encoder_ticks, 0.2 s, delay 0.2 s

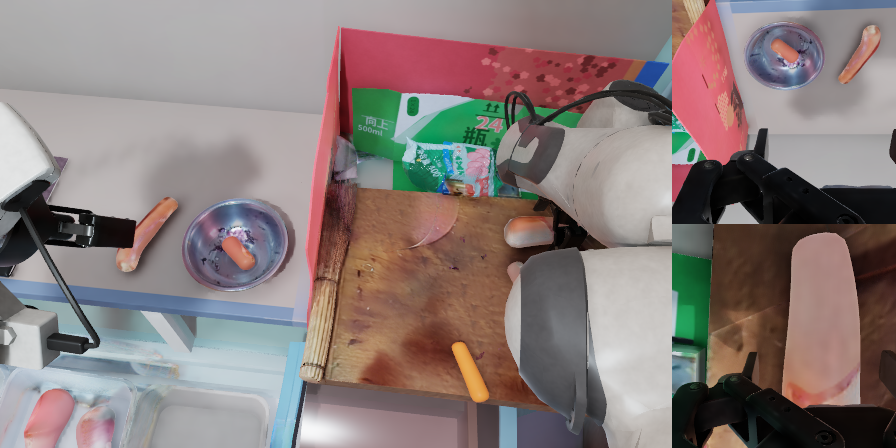R joints 16 41 -23 -101 23 139 -123, 655 -303 55, 0 0 -100, -97 -23 0, 87. L joints 1 -63 9 -162 2 127 5, 349 297 413, 48 -3 -88, 1 100 -3, 87. Camera 112 0 882, 51 8 -85, 16 -99 0
2235,2514,1787,896,2315,3624,645,87,2063,1327,2148,208,2073,3495,2105,87

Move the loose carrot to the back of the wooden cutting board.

2235,2514,1787,895,2315,3625,645,35,2063,1327,2148,208,2073,3495,2105,87
